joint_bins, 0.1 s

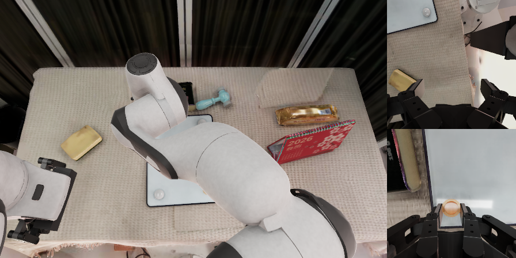R joints 29 58 12 -69 -12 126 78, 608 202 24, 1 0 -100, -99 -17 -1, 27. L joints 6 -46 7 -160 5 114 54, 292 317 280, -1 0 -100, -100 1 1, 85. Camera 260 47 847, 39 4 -92, 15 -99 3

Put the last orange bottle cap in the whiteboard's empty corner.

128 128 128 128 128 128 128 1 128 128 128 128 128 128 128 255
